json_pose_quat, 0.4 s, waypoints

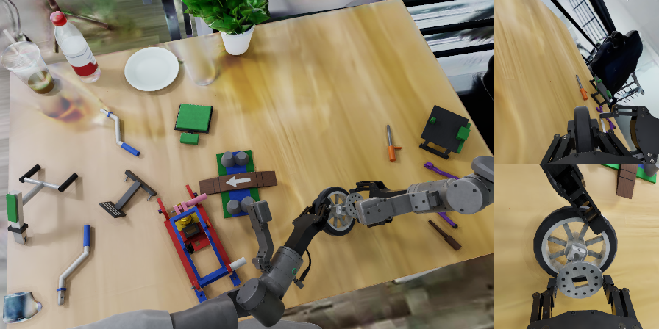R 427 -194 74, 16 53 -83, 87 33 37, 58. L 423 -110 74, 88 -46 -12, -16 -53 84, 20. Camera 123 25 878, 43 4 -90, 10 -100 0
{"right": {"position": [0.427, -0.194, 0.074], "rotation": [0.075, -0.508, -0.812, -0.278], "gripper": 0.058}, "left": {"position": [0.423, -0.110, 0.074], "rotation": [0.447, 0.724, 0.193, 0.489], "gripper": 0.020}}

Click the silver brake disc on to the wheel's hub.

{"right": {"position": [0.422, -0.187, 0.076], "rotation": [0.104, -0.592, -0.754, -0.264], "gripper": 0.054}, "left": {"rotation": [0.447, 0.724, 0.192, 0.489], "gripper": 0.000}}
